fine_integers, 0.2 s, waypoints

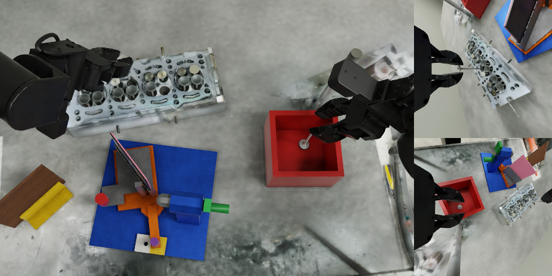R 449 -246 148, 23 41 -88, 88 -47 1, 33. L 614 155 185, 51 -37 -77, 59 81 1, 22. Camera 156 16 993, 32 -3 -95, -9 -100 0
44879,-24627,14796,-24320,-14577,-6121,3302,61405,15530,18460,7759,23510,-2665,2201

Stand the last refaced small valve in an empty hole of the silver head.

44884,-24631,14794,-24297,-14598,-6123,3352,61228,15606,16096,7805,23593,-2664,0
